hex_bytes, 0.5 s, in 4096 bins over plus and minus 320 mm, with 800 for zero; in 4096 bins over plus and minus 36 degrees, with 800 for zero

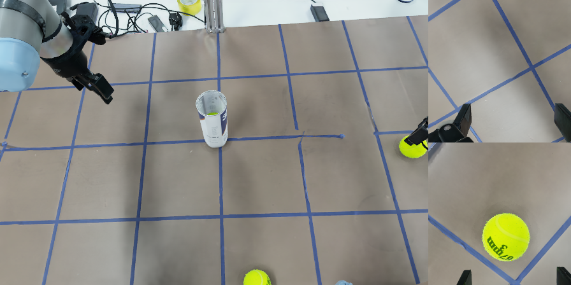R 506 703 327, 0 100 -1, -75 0 -66, 87. L -335 566 393, 1 100 0, 88 0 -48, 87. Camera 799, -6 91 41, 100 6 0

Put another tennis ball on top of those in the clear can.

82F7F6810800800800000800800800800800800000
